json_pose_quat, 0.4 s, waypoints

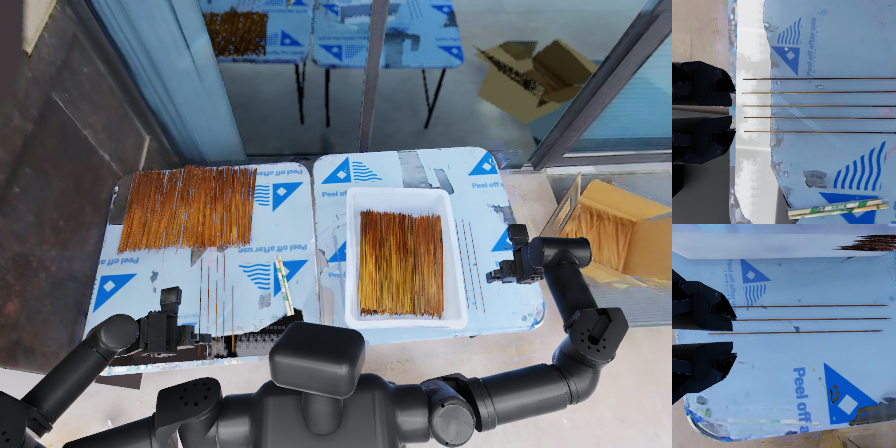R 380 -571 127, 15 -2 -99, -7 -100 1, 13. L 220 372 139, 10 -12 -99, 8 -99 12, 11. Camera -2 -14 1288, 47 -3 -88, -5 -100 1
{"right": {"position": [0.380, -0.571, 0.127], "rotation": [0.006, 0.997, -0.033, 0.073], "gripper": 0.013}, "left": {"position": [0.220, 0.372, 0.139], "rotation": [0.061, 0.996, 0.045, 0.045], "gripper": 0.011}}

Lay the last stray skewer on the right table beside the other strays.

{"right": {"position": [0.382, -0.570, 0.129], "rotation": [0.004, 0.996, -0.034, 0.077], "gripper": 0.014}, "left": {"position": [0.220, 0.371, 0.139], "rotation": [0.061, 0.996, 0.045, 0.046], "gripper": 0.012}}
